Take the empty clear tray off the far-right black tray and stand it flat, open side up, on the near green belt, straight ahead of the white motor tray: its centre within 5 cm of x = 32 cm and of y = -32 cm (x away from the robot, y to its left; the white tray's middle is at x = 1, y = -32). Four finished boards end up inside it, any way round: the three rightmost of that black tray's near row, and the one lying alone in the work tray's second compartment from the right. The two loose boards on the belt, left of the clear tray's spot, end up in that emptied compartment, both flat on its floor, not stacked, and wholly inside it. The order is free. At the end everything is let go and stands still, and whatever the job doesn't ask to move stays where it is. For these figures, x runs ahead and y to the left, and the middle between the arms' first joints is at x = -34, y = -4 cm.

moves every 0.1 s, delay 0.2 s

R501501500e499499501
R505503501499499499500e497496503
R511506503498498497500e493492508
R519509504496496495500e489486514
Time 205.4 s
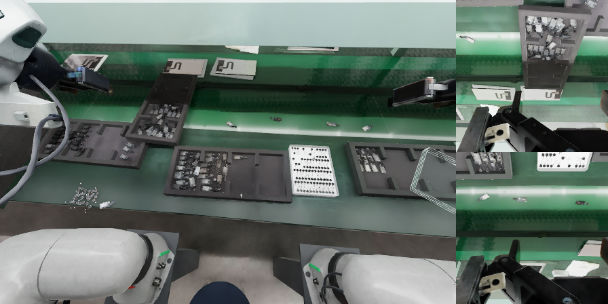C561 R596578322503588548400501505088e576538173 L419577336505586551400501508088e424539184

R529513506495494493500e484480520
R538517508493493491500e480475528
R546520508492492490500e478470535
R551523508491490490500e478467542
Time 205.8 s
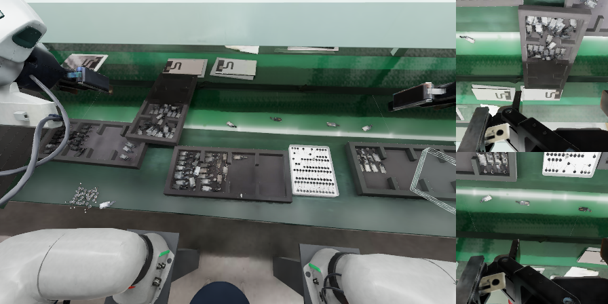C561 R599580322504589546400504502088e574537174 L419577336505586551400501508088e424539184

R556525507489489490500e480464548
R559528505488487490500e483463554
R562531503487486491500e487463559
R564535499486485492500e492465563
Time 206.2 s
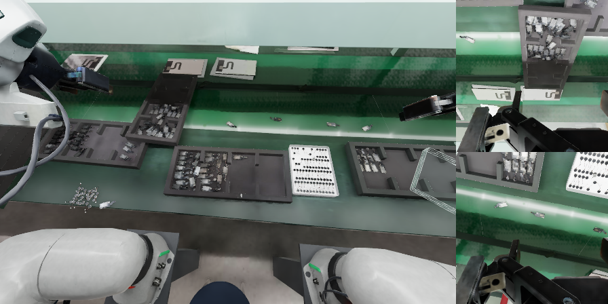C561 R613589322510592538402515489088e568529185 L419577336505586551400501508088e424539184

R566538495486485494500e497467566
R566541491486484495500e503470568
R565543487486483497500e509473568
R564546482486483498500e516477567
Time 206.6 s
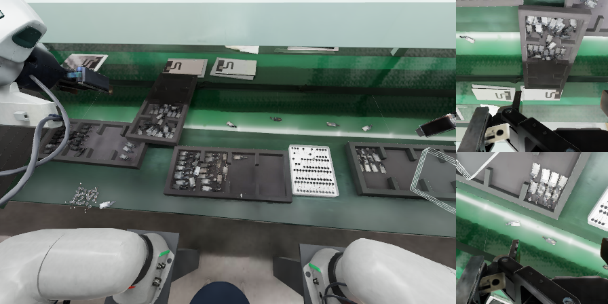C561 R630599320513595528406521474088e565520198 L419577336505586551400501508088e424539184

R561547478487483500500e522481565
R558548475488483501500e527485561
R554548472489483503500e532489557
R550547470491483504500e535492551
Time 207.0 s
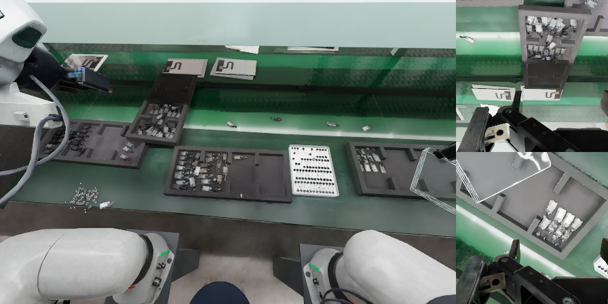C561 R648614313513598516413519455088e568514215 L419577336505586551400501508088e424539184

R545546469492484504500e537496546
R540544469494485505500e537499540
R534541471495486505500e537501534
R529536473496488505500e535502528
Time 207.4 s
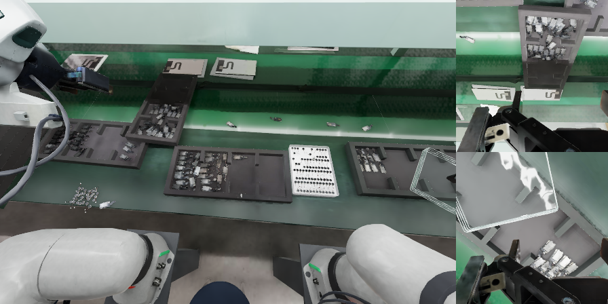C561 R665631300508600505423509437088e578511231 L419577336505586551400501508088e424539184

R525531477497490504500e531503522
R520525482498491504500e527504517
R515519487500493503500e521503513
R511512493500495502500e514503509
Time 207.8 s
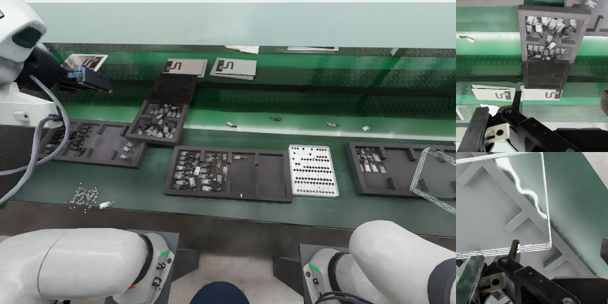C561 R672641291503600500430502428088e586511238 L419577336505586551400501508088e424539184

R508505498501497501500e508502505
R505501502
R504498504
R503498504
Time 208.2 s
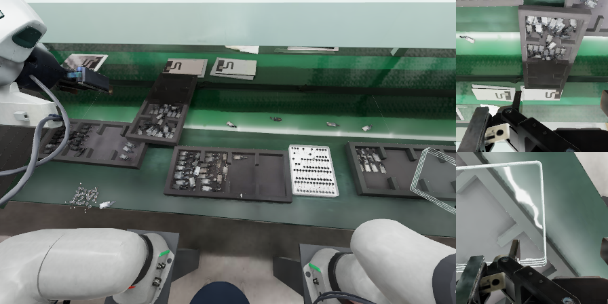C561 R675647286500600498435499424088e592512241 L419577336505586551400501508088e424539184

R503498504
R503498503
R503498503
R503498503
R503498503
R503498503
R503499503
R502499502
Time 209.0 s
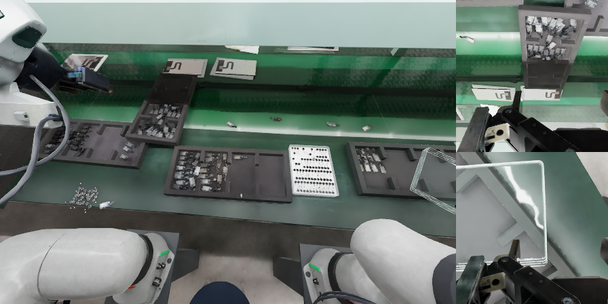C561 R675647287500600498435499424088e592512241 L419577336505586551400501508088e424539184

hold
hold
hold
R505515499500499501460
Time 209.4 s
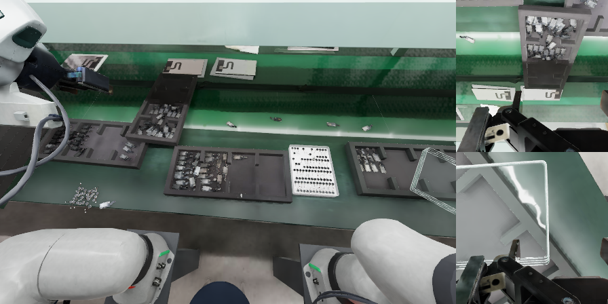C561 R676646287500600499436500424088e592512241 L419577336505586551400501508088e424539184

R509529498500497501460
R511535498500496500460
R509539498500497501465
R507535499500498501482
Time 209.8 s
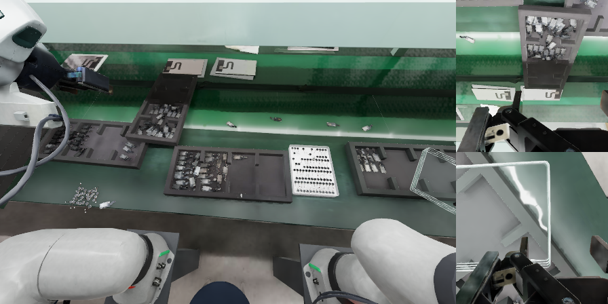C561 R677649287501600500437500422063e594512243 L419577336505586551400501508088e424539184

R505529500500499501489
R505522500
R504517500
R503512500
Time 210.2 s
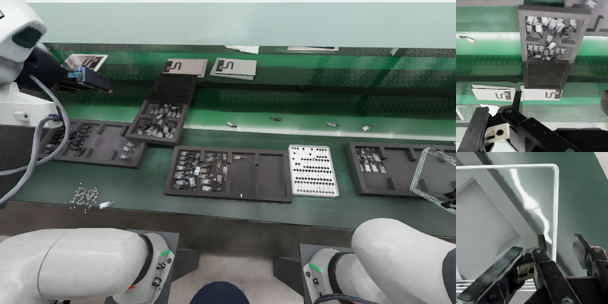C561 R678659287500600500439500421036e602515247 L419577336505586551400501508088e424539184

R502509500
R501508500
R501507500
R500507500
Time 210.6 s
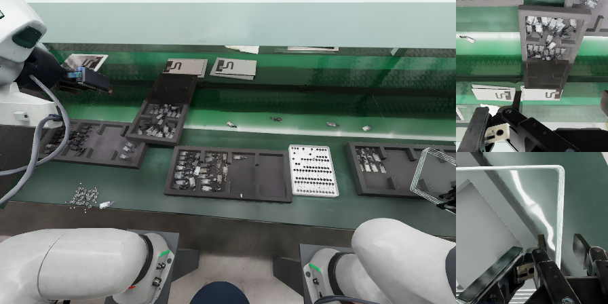C561 R679664287499600500439500421036e606517249 L419577336505586551400501508088e424539184

R500507500
R500507500
R500506500
R500506500
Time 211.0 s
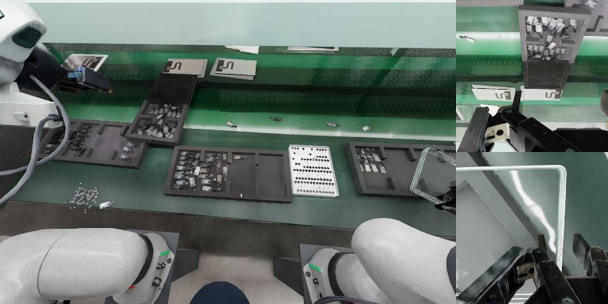C561 R679665287500600500439500421036e607517250 L419577336505586551400501508088e424539184

R500506500500499499464
R500506500499499499464
R500506500499499500464
R497507497499500501481
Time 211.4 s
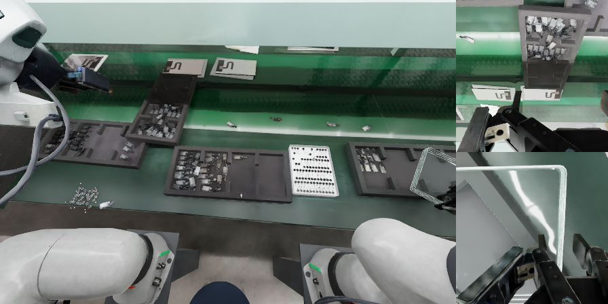C561 R679666287500600500439500421036e607517250 L419577336505586551400501508088e424539184

R495504496
R495504497
R495504497
R495504497
